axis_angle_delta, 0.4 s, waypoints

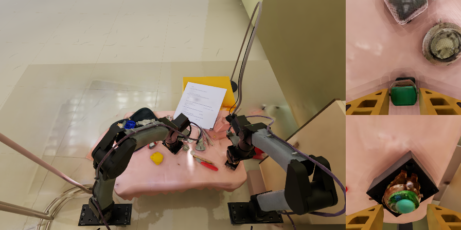R 215 -261 59, -1 0 -100, 23 -97 0, 38. L 289 21 21, 11 -11 -99, -70 -71 0, 24. Camera -114 20 894, 57 1 -82, -1 -100 -1

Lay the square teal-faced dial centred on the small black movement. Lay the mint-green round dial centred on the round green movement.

right rotation: 0.02 0.48 0.88 0.3; gripper: 3.8
left position: 0.0 -0.1 0.2; rotation: -0.59 -0.63 0.50 0.2; gripper: 4.6
